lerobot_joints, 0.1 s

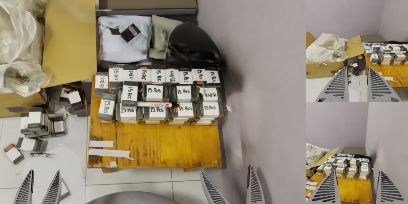R joints -127 2 9 -163 5 -17 5, 342 -265 268, 93 -1 -36, 0 -100 3, 119. L joints 107 5 -1 -160 -2 41 -4, 390 198 208, 87 -11 -47, -12 -99 0, 58. Camera 278 11 967, 36 -15 -92, -12 -99 11
{"right_j1.pos": -127.2, "right_j2.pos": 2.1, "right_j3.pos": 8.8, "right_j4.pos": -163.0, "right_j5.pos": 4.8, "right_j6.pos": -16.6, "right_j7.pos": 4.7, "right_grip.pos": 99, "left_j1.pos": 107.1, "left_j2.pos": 4.9, "left_j3.pos": -1.4, "left_j4.pos": -160.2, "left_j5.pos": -2.1, "left_j6.pos": 41.1, "left_j7.pos": -3.6, "left_grip.pos": 48}

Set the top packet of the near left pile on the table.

{"right_j1.pos": -127.2, "right_j2.pos": 2.1, "right_j3.pos": 8.8, "right_j4.pos": -163.0, "right_j5.pos": 4.8, "right_j6.pos": -16.6, "right_j7.pos": 4.7, "right_grip.pos": 99, "left_j1.pos": 98.9, "left_j2.pos": 6.7, "left_j3.pos": 1.3, "left_j4.pos": -157.8, "left_j5.pos": -1.3, "left_j6.pos": 48.2, "left_j7.pos": -3.6, "left_grip.pos": 49}
